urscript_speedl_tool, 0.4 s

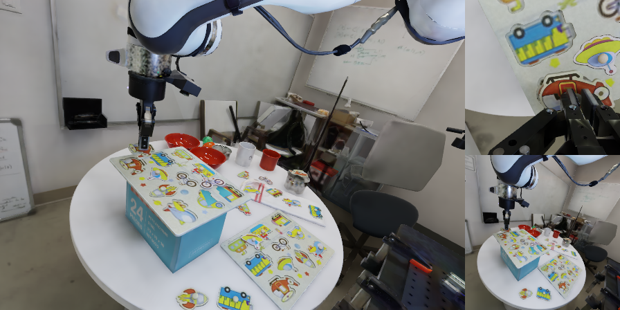R -158 253 498, 2 100 -1, 40 -2 -91, 11. Camera 485, 10 42 90, 97 -24 0

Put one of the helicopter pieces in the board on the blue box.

speedl(in_tool([-0.009, 0.003, 0.030, 0.00, 0.01, -0.12]), a=5)
rq_move(254)
